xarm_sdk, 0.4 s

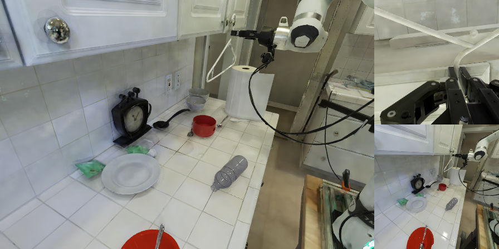R 596 -366 473, 100 5 0, -5 99 11, 6. Camera 308 579 553, 40 -77 -50, -87 -49 6
arm.set_servo_cartesian([596.0, -366.4, 473.3, 91.5, 83.5, 94.1])
arm.set_gripper_position(63)

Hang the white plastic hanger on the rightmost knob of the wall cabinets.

arm.set_servo_cartesian([605.9, -370.2, 456.6, 93.7, 83.7, 96.0])
arm.set_gripper_position(4)
